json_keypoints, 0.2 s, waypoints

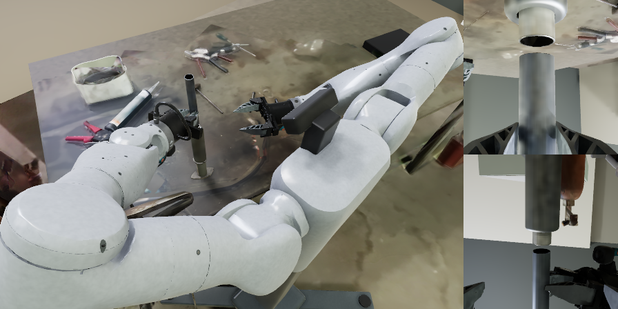R 309 -85 236, 50 87 0, -87 50 1, 72. L 375 29 303, 35 -87 -35, 93 37 0, 22. Camera -96 340 840, 44 -42 -80, -69 -72 0
{"right": {"points": [249.6, -188.8, 236.1, 349.2, -107.5, 236.2, 269.2, -61.7, 236.7]}, "left": {"points": [333.7, 133.3, 345.7, 394.7, 36.7, 303.4, 355.9, 21.2, 303.6]}}

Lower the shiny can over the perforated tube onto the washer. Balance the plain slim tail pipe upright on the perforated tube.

{"right": {"points": [249.7, -188.8, 236.0, 349.5, -107.7, 236.1, 269.2, -61.7, 236.6]}, "left": {"points": [333.7, 133.3, 337.5, 389.4, 34.6, 295.2, 361.1, 23.3, 295.4]}}
